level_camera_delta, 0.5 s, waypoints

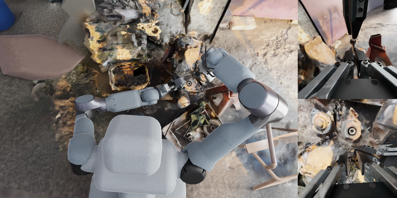R 282 1084 565, -13 96 24, -68 9 -73, 21. L 271 1122 569, 84 17 51, 46 28 -84, 6. Camera 1575, 1 94 35, 100 -1 0

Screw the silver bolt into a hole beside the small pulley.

R499512502500500500501 L500500500500500500494
